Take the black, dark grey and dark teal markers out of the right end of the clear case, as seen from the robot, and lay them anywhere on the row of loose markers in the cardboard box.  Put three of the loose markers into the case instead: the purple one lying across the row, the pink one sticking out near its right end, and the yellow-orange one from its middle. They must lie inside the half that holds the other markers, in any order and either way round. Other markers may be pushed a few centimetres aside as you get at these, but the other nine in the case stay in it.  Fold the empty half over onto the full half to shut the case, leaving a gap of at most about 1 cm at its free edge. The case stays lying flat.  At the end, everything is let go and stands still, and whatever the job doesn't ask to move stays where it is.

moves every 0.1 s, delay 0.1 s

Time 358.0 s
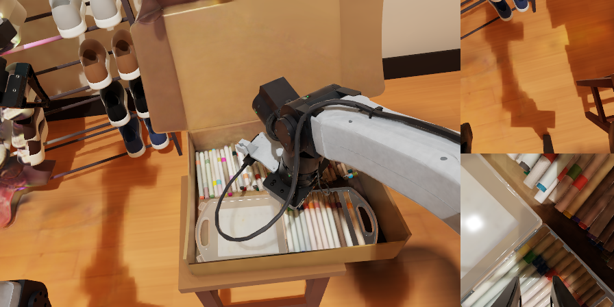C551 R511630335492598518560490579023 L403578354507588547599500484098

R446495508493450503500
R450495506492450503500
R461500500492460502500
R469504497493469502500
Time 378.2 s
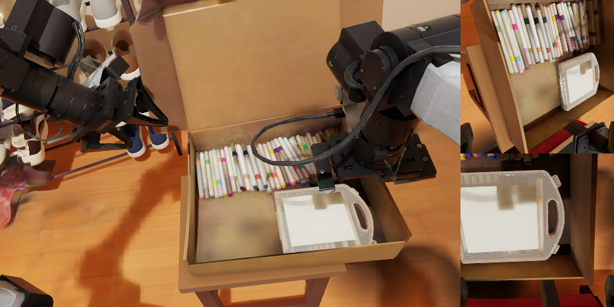C551 R538606322504599515600496504098 L455593344560578518580442489097

hold
hold
hold
hold
hold
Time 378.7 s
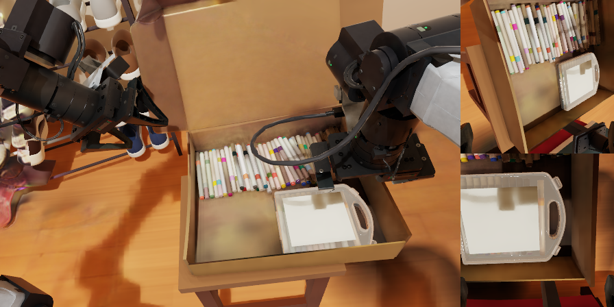C551 R537606323503599516600496504098 L455593344560578518580442489097

hold
hold
hold
hold
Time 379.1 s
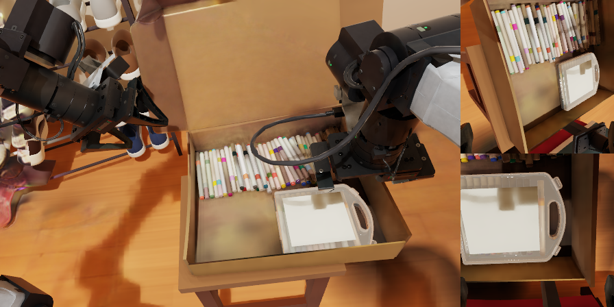C551 R537606323503599516600496504098 L455593344560578518580442489097

hold
hold
hold
hold
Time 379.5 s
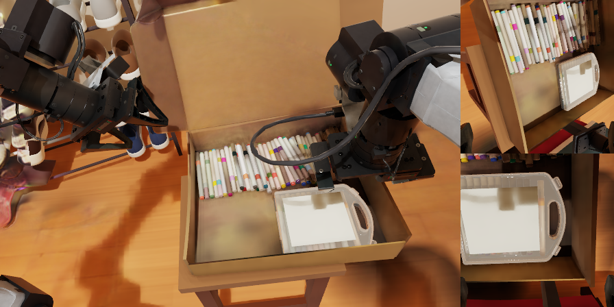C551 R537606323503599516600496504098 L455593344560578518580442489097

hold
hold
hold
hold
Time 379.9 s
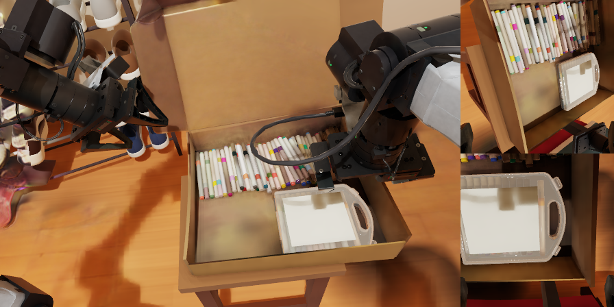C551 R537606323503599516600496504098 L455593344560578518580442489097

done
